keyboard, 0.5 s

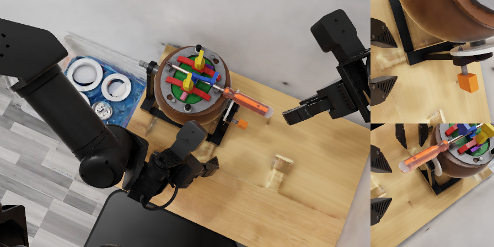R 232 647 175, -25 97 4, 84 19 51, 43. L 50 826 112, 41 86 30, 71 -9 -69, 49. Camera 884, 0 97 23, 100 0 0

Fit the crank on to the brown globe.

L> a57 r8 s2 k1 q9 j3
